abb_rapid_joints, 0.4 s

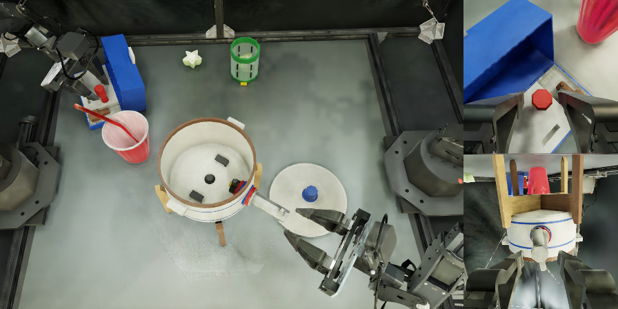R joints 59 19 39 -88 93 153, -146 -128 156, 56 83 1, -83 56 5, 40. L joints 77 1 43 -44 64 130, 224 289 59, -25 -59 -77, -92 39 0, 39. Camera -317 -14 778, 44 -1 -90, -3 -100 0
T_ROB_R: MoveAbsJ [59.4,19.5,39.3,-87.7,92.8,152.7], vmax, fine, tool0;
T_ROB_R: g_MoveTo 39.5;
T_ROB_L: MoveAbsJ [77.2,1.4,42.9,-44.2,63.8,130.3], vmax, fine, tool0;
T_ROB_L: g_MoveTo 38.6;

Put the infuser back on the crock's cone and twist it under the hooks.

T_ROB_R: MoveAbsJ [62.0,19.6,39.2,-85.7,94.6,152.9], vmax, fine, tool0;
T_ROB_R: g_MoveTo 40.3;
T_ROB_L: MoveAbsJ [77.3,2.0,43.2,-44.6,63.1,131.2], vmax, fine, tool0;
T_ROB_L: g_MoveTo 39.6;
